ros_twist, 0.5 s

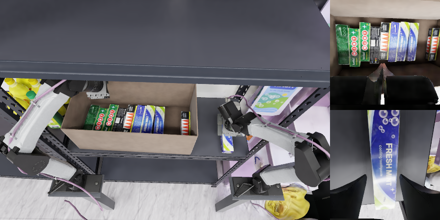R 245 -289 46, 48 -9 -87, -5 -100 7, 64. L 273 243 300, 58 -15 -80, -4 -99 16, 0. Camera -199 16 948, 53 0 -85, 1 -100 1

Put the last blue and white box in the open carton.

right_twist: {linear: {x: -0.001, y: -0.001, z: -0.033}, angular: {x: 0.00, y: 0.00, z: 0.00}}
right_gripper: {position: 0.060}
left_twist: {linear: {x: 0.000, y: 0.000, z: 0.000}, angular: {x: 0.00, y: 0.00, z: 0.00}}
left_gripper: {position: 0.000}
